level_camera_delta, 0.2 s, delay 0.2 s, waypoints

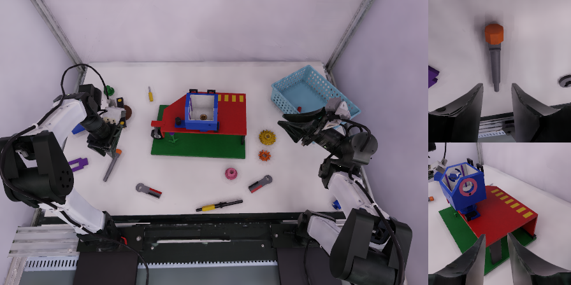R 214 584 384, -79 -13 60, 60 1 80, 25. L -363 768 362, 4 100 3, 97 -4 -24, 30. Camera 837, 1 88 47, 100 -1 0

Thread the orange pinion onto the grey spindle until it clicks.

R500500499500500501499 L495515500501502501499
